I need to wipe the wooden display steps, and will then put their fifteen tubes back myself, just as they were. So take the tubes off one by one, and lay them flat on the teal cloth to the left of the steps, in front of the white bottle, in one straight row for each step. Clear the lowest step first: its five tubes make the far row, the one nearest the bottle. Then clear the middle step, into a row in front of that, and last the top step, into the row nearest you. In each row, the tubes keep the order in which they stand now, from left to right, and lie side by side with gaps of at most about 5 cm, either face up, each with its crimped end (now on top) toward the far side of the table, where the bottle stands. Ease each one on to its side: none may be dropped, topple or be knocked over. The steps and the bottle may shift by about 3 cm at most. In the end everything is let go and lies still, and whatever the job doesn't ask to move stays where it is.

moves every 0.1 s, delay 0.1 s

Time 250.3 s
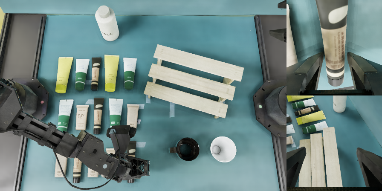C574 R564595314421550535541501591063 L487693238517598493599483500036

hold
hold
hold
hold
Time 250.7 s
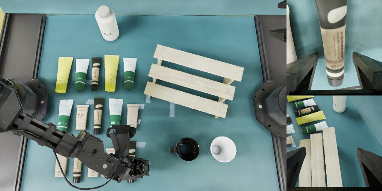C574 R564595314421550535541501591063 L487693238517598493599483500043

L501493498
L502485498
L502464499
L501444499
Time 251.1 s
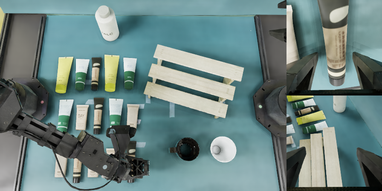C574 R564595314421550535541501591063 L486691238515599495599485499043

L503429497498500497519
L504426497498500497519
L504430497498500498511
L504432497
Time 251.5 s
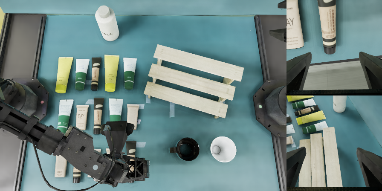C574 R564595314421550535541501591063 L486672238515599494599485500061

L503454498
L503474498
L503487498
L503490499
